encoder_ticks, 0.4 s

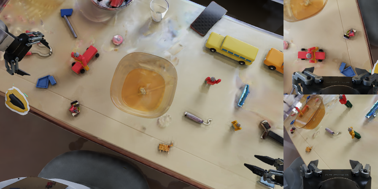R joints -84 3 17 58 68 -9 -84, 286 -527 100, 21 75 -63, 50 -63 -59, 82. L joints 108 33 -67 -111 -30 13 54, 415 222 186, 7 -20 -98, -92 37 -14, 103. Camera 205 -155 869, 26 4 -96, 24 -97 2
1091,2084,2240,2705,2822,1942,1091,82,3279,2424,1291,783,1707,2199,2667,103

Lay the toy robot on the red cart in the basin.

1084,1791,1865,2890,3156,2023,1377,76,3380,2732,1237,949,1765,2023,2786,103
